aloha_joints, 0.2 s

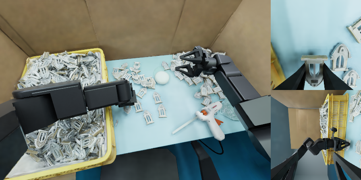R joints -26 27 20 -65 -122 6 81, 581 -167 243, 8 100 -1, 0 -1 -100, 66. L joints 43 -18 -84 84 94 72 -40, 476 74 40, 1 -1 -100, 15 -99 2, 31. Torso joints 17. Base. Camera 218 25 635, 50 0 -86, 0 -100 -1
[0.747, -0.308, -1.463, 1.475, 1.633, 1.261, -0.704, 0.31, -0.450, 0.472, 0.355, -1.131, -2.128, 0.096, 1.405, 0.66, 0.017, 0.000, 0.000, 0.000]

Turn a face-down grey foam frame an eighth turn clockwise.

[0.743, -0.307, -1.463, 1.466, 1.629, 1.261, -0.703, 0.20, -0.450, 0.472, 0.355, -1.131, -2.128, 0.096, 1.405, 0.66, 0.017, 0.000, 0.000, 0.000]
